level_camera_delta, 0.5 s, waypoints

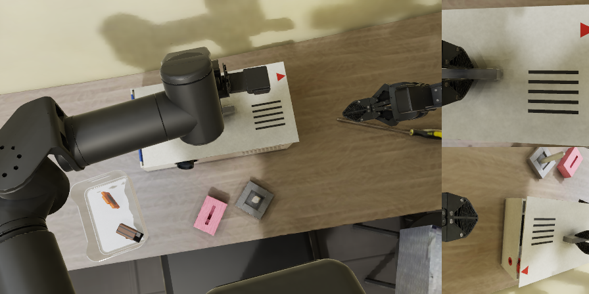R 291 840 225, -62 78 1, -16 -14 98, 0. L -17 865 228, 9 100 2, 16 0 -99, 14. Camera 990, 0 99 17, 100 0 0

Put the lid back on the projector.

R501500501 L489500500499499502486
